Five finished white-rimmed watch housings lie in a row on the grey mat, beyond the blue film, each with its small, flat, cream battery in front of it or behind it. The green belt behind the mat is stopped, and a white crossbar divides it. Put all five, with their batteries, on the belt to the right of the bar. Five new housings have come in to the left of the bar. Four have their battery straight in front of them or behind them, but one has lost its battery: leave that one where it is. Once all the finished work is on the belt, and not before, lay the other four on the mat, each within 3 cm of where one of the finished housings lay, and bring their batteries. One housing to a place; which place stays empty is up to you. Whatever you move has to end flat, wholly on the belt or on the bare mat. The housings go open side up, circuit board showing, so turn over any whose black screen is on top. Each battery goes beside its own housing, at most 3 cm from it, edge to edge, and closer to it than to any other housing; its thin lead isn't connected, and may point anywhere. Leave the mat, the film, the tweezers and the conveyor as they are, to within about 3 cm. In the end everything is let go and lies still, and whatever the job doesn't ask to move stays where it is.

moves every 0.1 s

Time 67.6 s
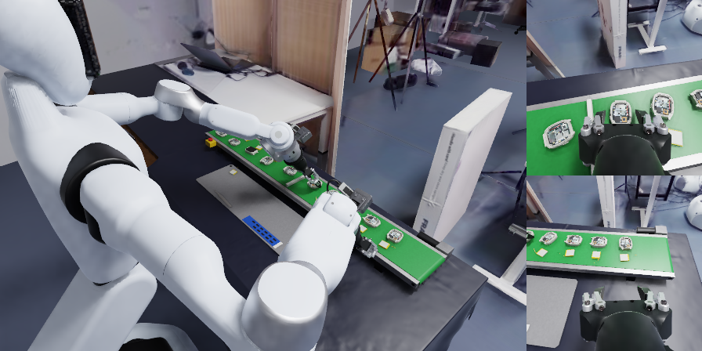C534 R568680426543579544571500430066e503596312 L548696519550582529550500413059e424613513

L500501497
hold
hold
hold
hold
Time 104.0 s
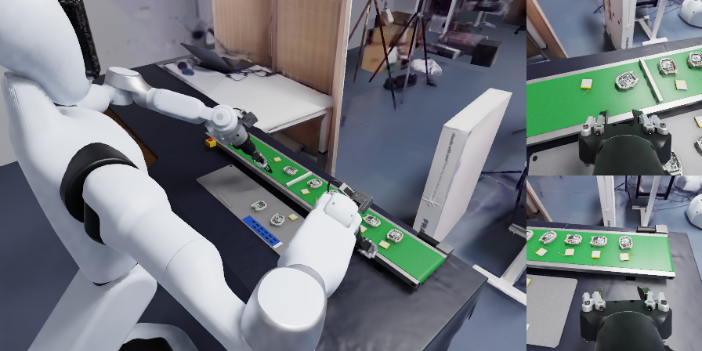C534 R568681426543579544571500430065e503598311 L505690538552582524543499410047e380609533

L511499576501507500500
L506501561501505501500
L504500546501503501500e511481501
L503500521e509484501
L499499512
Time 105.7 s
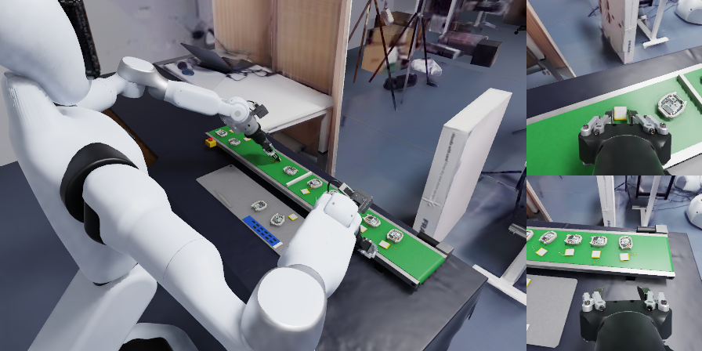C534 R568681426543579544571500430065e503598311 L514697562554582521536500407026e391601532

L499500500500500500482
L499501500500500500487
L499501501500500500487
L499500501500500500487
L499493501
L499486501
L501481501e501480501
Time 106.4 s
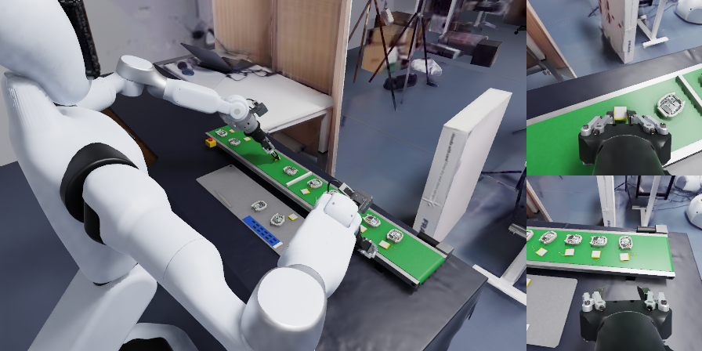C534 R568681426543579544571500430065e503598311 L514694562553582521536500407024e391600532

L502480500e502477500
L501488500
L501496498
L500501498
hold
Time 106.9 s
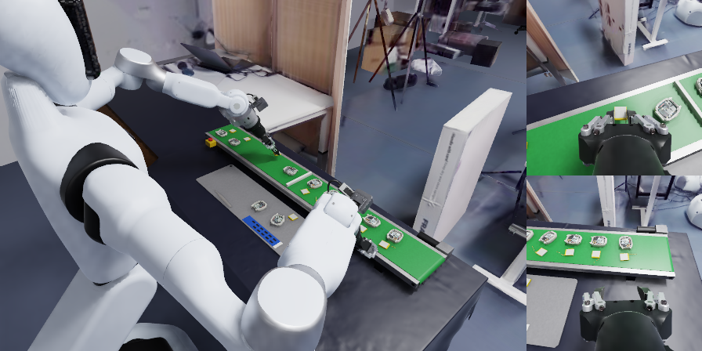C534 R568681426543579544571500430065e503598311 L514690562554582521536500407024e391594533

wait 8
L498499489
L496499479500501500490
L493497460500503500490
L491495448500503500490e490489502
L490495435499505499490e492488502
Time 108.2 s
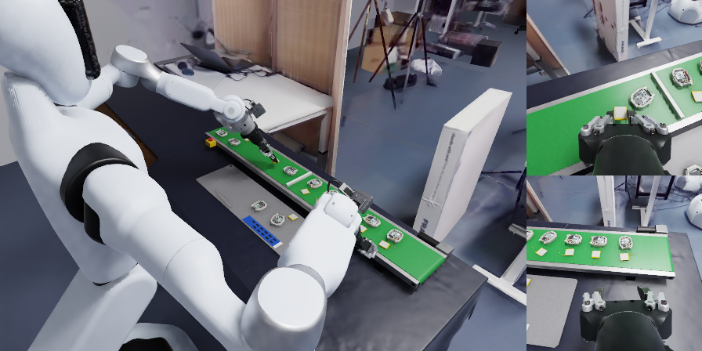C534 R568681426543579544571500430065e503598311 L511689545554582519533500406024e388593533

L488496434500505500490
L486499435500504501490
L488500433499505500490
L491519446499504499490
L493541458500503500490
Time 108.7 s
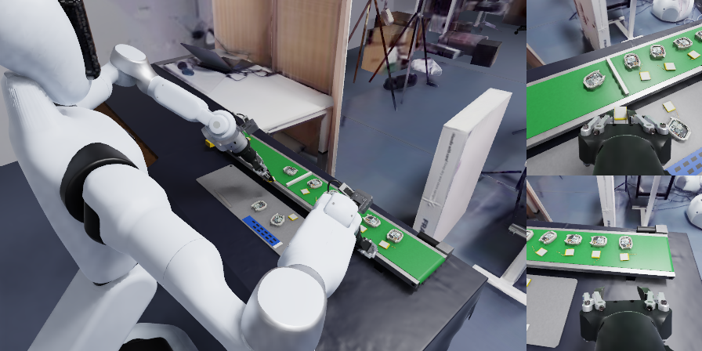C534 R568681426543579544571500430065e503598311 L507692516556581516528500404024e388593533

L492550478
L495544493e505529497
L499529504e500523498
L499520501
L502507501500500499519
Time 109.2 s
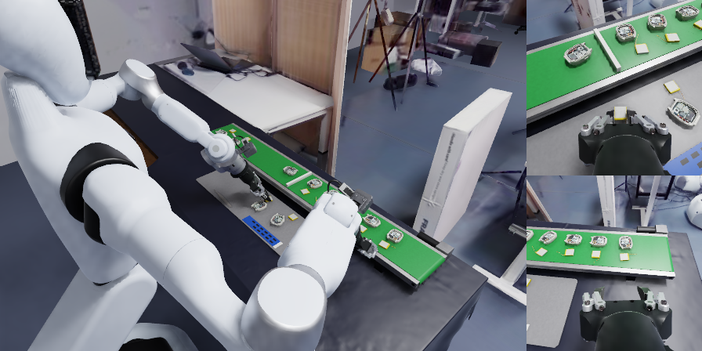C534 R568681426543579544571500430065e503598311 L505709512555582516526501404025e391603532

L502503501500500499519
L501501501500500500515
hold
hold
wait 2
L500489501
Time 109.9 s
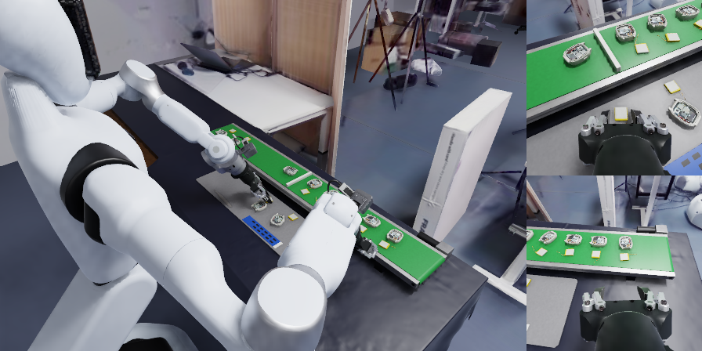C534 R568681426543579544571500430065e503598311 L505709512555582515526500403041e391603532

L500479500
L497460510500498499500
L493449518500497499500
L484458538501494499529
L476473551501491499529e460492506
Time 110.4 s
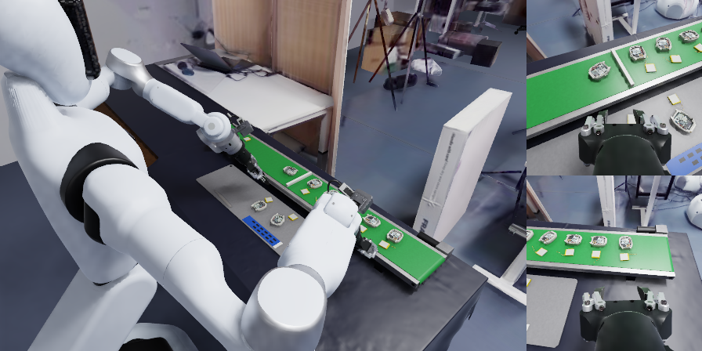C534 R568681426543579544571500430065e503598311 L500692522554582519532500405058e381595534

L468490559500489500519e457500505
L469496559500489500500
L469500560500490500500
L469500562500490500500
L468499563500489500500
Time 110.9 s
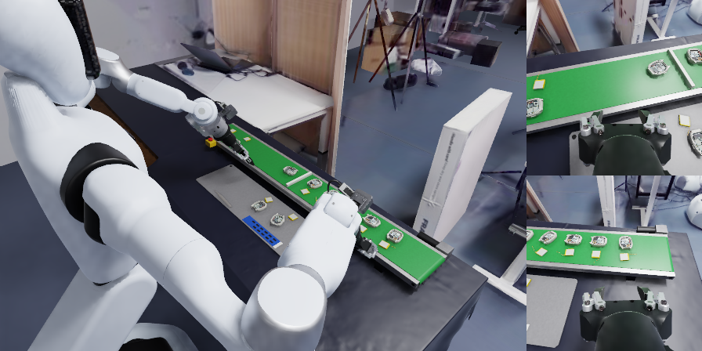C534 R568681426543579544571500430065e503598311 L485690551550582527548499412070e364595535

L468499563501489500500
L467499563501489500500
L467500563501489500500
L468499561501490500500
L469499558500490501500
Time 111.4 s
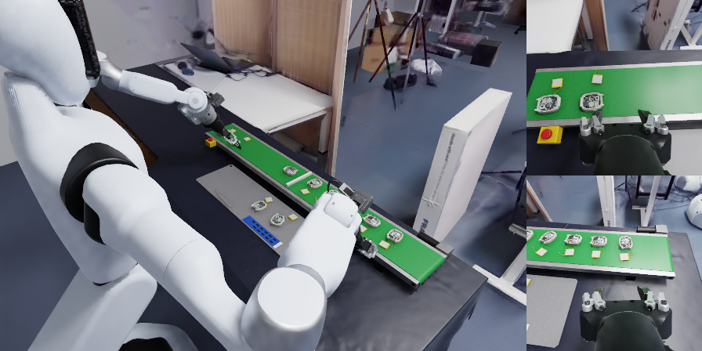C534 R568681426543579544571500430065e503598311 L469690580545582536563500422070e354594534

L476499546500492501500
L483499533501494500500e495502499
L491500516
L496500506
hold
